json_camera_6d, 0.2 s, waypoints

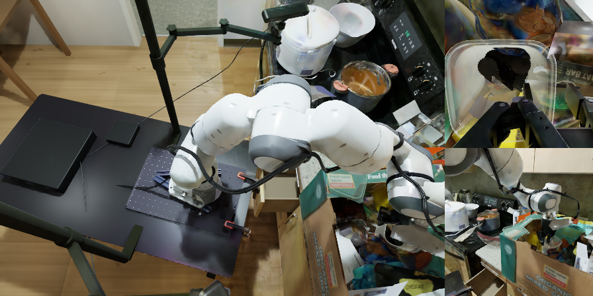R 553 259 867, 1 49 87, -91 -36 21, 42. Camera 1513, 0 -48 -88
{"arm": {"position": [0.553, 0.259, 0.867], "rotation": [-0.419, 0.795, -0.438, -0.908, -0.363, 0.209], "gripper": 0.042}}

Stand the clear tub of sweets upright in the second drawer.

{"arm": {"position": [0.553, 0.258, 0.867], "rotation": [-0.419, 0.792, -0.444, -0.908, -0.366, 0.205], "gripper": 0.001}}
